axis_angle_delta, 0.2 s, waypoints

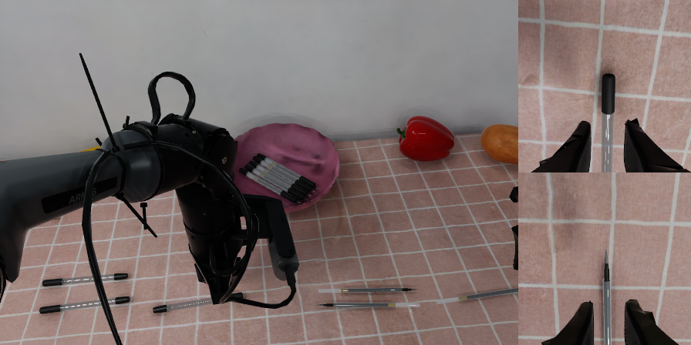R 320 -290 56, -2 0 -100, -99 -13 2, 17. L 326 103 58, -2 1 -100, -99 -15 2, 19. Camera 22 23 557, 70 4 -71, -1 -100 -7

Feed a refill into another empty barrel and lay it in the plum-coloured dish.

right position: 0.0 0.0 0.0; rotation: -0.43 -0.45 0.78 0.1; gripper: 1.7
left position: -0.1 -0.1 -0.2; rotation: 0.38 -0.52 0.77 1.1; gripper: 2.0
